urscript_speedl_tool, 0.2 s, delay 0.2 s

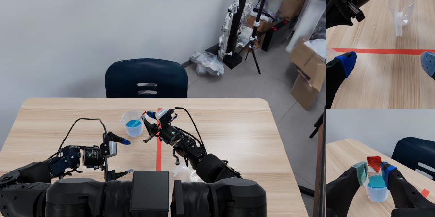R -59 756 593, -72 1 69, 69 -1 72, 18. L -106 785 433, 89 38 23, 15 23 -96, 91. Camera 944, 1 77 64, 100 -1 0

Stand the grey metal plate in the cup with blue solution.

speedl(in_tool([0.002, 0.001, 0.003, 0.00, 0.00, 0.00]), a=5) # right
rq_move(255) # right
speedl(in_tool([0.000, 0.000, 0.000, 0.00, 0.00, 0.00]), a=5) # left
rq_move(0) # left
